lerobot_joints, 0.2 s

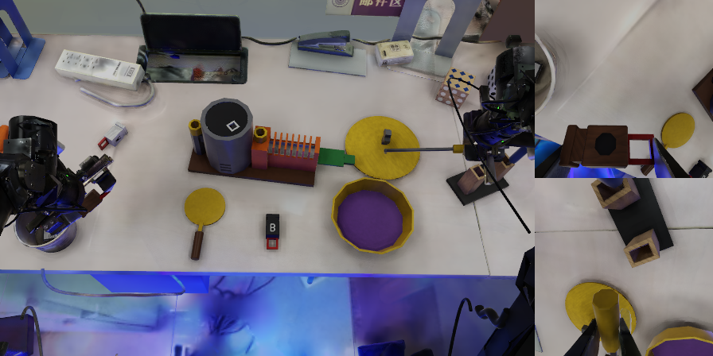R joints -8 111 101 -65 0 84, 427 -372 134, 25 -3 -97, -97 6 -25, 15. L joints 3 86 67 -50 7 -38, 338 297 116, 32 -11 -94, 60 -75 29, 65. Camera -11 8 840, 47 -2 -88, -2 -100 1
{"right_j1.pos": -8.0, "right_j2.pos": 111.1, "right_j3.pos": 101.2, "right_j4.pos": -64.6, "right_j5.pos": -0.3, "right_j6.pos": 84.4, "right_grip.pos": 17, "left_j1.pos": 2.7, "left_j2.pos": 86.0, "left_j3.pos": 66.9, "left_j4.pos": -50.5, "left_j5.pos": 6.7, "left_j6.pos": -38.3, "left_grip.pos": 74}

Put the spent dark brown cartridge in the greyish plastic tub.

{"right_j1.pos": -8.0, "right_j2.pos": 111.1, "right_j3.pos": 101.2, "right_j4.pos": -64.6, "right_j5.pos": -0.3, "right_j6.pos": 84.4, "right_grip.pos": 0, "left_j1.pos": 10.0, "left_j2.pos": 88.7, "left_j3.pos": 70.0, "left_j4.pos": -54.9, "left_j5.pos": 9.9, "left_j6.pos": -33.1, "left_grip.pos": 28}
